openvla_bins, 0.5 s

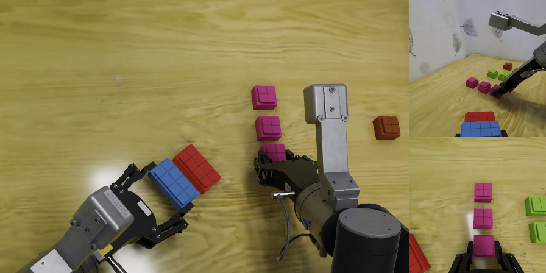R 102 31 777, -22 -31 92, 97 0 24, 31. L -51 70 701, 62 -45 64, 66 74 -12, 63. Camera 713, 23 -36 -90

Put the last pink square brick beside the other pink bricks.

127 128 128 128 128 128 0 124 134 143 128 128 128 212
